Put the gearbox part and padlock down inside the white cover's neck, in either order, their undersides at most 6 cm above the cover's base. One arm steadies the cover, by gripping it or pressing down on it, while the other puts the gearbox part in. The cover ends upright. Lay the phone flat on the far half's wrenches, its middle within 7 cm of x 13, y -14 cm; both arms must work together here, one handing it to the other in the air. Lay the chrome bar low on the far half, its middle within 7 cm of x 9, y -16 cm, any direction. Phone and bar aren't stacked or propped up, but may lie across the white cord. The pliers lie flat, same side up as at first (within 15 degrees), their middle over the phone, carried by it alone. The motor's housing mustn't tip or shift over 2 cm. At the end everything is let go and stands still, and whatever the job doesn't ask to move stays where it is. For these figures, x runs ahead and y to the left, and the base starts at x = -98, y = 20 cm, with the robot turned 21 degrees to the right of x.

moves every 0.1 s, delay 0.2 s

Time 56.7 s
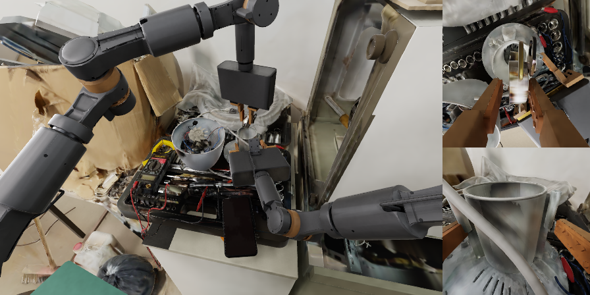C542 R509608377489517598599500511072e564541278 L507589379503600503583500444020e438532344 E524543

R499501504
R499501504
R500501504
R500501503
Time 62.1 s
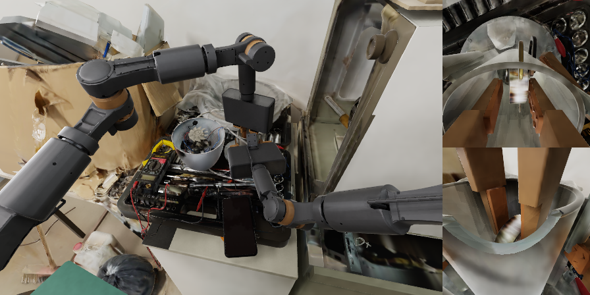C542 R508609383489517598599500511063e563546279 L509611381503600504583500445020e437543347 E524543

L500500500500500500514
L500500500500500500509
hold
hold
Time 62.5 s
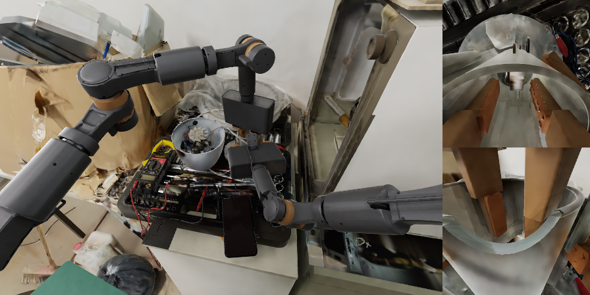C542 R508609383489517598599500511063e563546279 L509611381503600504583500445030e437543347 E524543

hold
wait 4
L499494500
L499488500
L500486500
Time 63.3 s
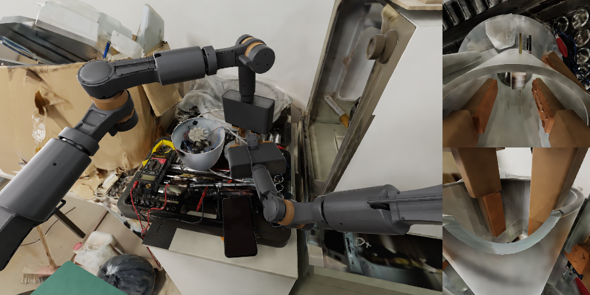C542 R508609383489517598599500511063e563546279 L508610381503600504583500445029e437543347 E524543

L501490499
L500490500
L499488500
L500486500
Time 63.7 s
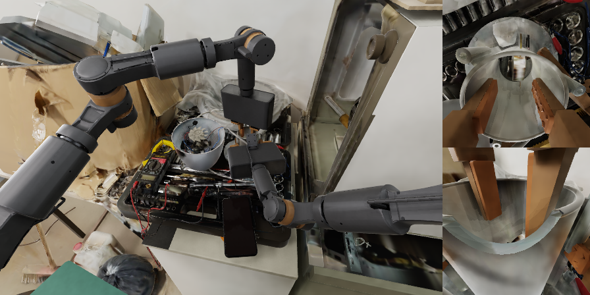C542 R508609383489517598599500511063e563546279 L508605381503600503583500445029e437540347 E524544

L500491500
R500500500500500500514 L500491499
R500500500500500500509 L500487499
R500500500500500500505 L500486500
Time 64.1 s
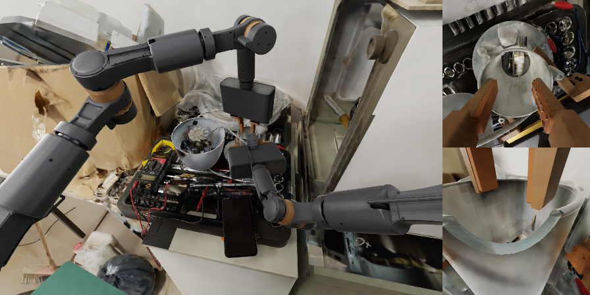C542 R508609383489517598599500511067e563546279 L508601381503600504583500445029e437538346 E524544

L500491500
R500497495 L500494500
R501495491 L500495500
R501494490 L501495500
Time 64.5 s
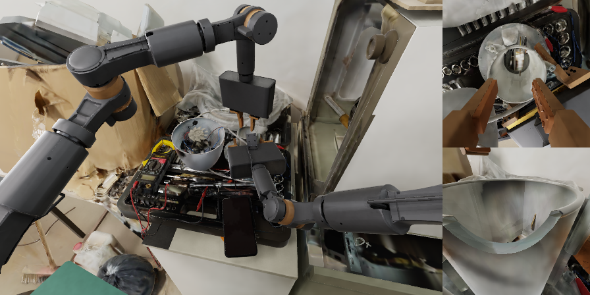C542 R508609382489517598599500511072e563545279 L507596381503600504583500445029e437536345 E524544

R500494491 L500496500
R501495493 L500496500
R501497496 L500497500
R501497496 L500498500
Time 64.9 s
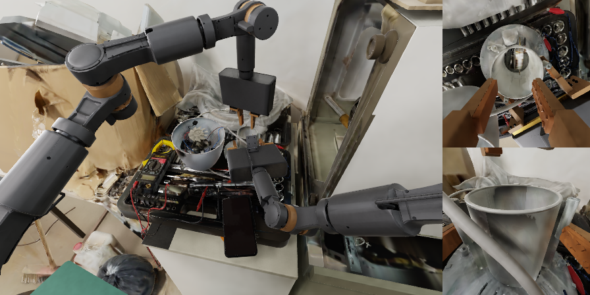C542 R507607378489517598599499511072e564541278 L507594381503600504583500445029e438535345 E524544

R500496495 L500498500
R500496495 L500497500
R501497495 L501497500
R501497495 L501497500
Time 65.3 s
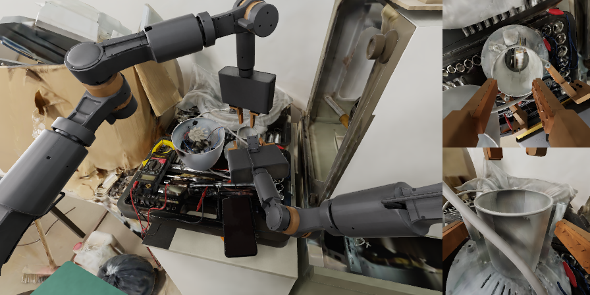C542 R508605376489517598599499511072e564539278 L507593381503600504583500445029e438535345 E524544

R500497496 L500498499
R500498497 L500499499
R501498497 L500498500
R501498497
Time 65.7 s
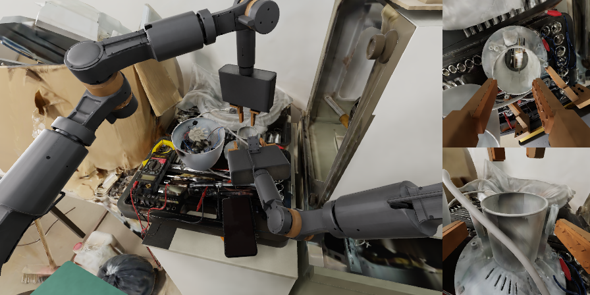C542 R508604374489517598599499511072e564537278 L508592381503600504583500445029e438534344 E524544

R500498497 L500499500
R500498498 L500499500
R501498499
L500498500
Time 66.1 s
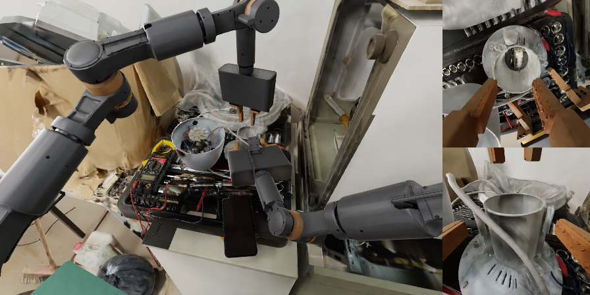C542 R508603373489517598599499511072e565536277 L507592381503600504583500445029e438534344 E524544

L500497500
L500498500
L500498500
L500497500
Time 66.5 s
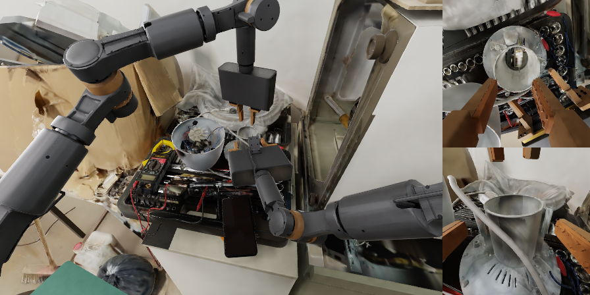C542 R508603373489517598599499511072e565536277 L507591381503600504583500445029e439533344 E524544

L500497500
L500498500
L500498500
L500498500
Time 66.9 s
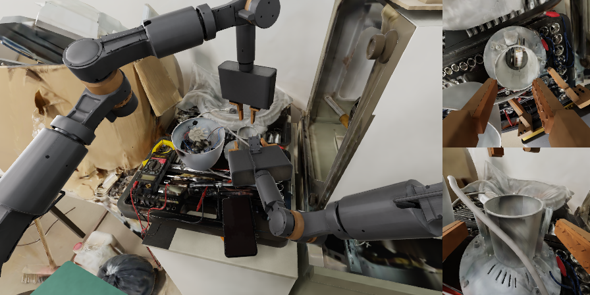C542 R508603373489517598599500511072e565536277 L507590381503600504583500445029e439533344 E524544

L500497500
L500498500
hold
hold
